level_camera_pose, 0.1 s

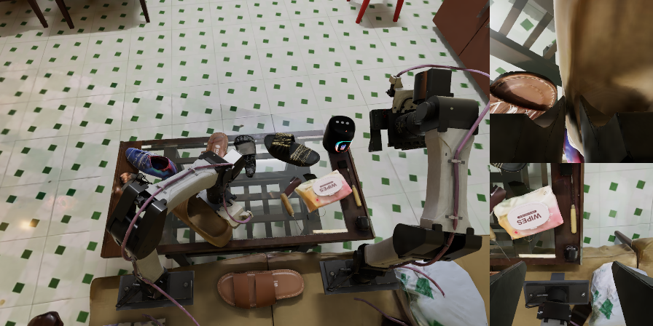R 376 656 429, -2 89 46, 100 -1 6, 87. L -121 895 369, -7 99 -8, -68 -11 -72, 13. Camera 964, 0 87 50, 100 1 0
R594664357498589546600499506087 L470724342493599492432489428013

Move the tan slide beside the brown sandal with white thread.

L469727342491599488432485428000
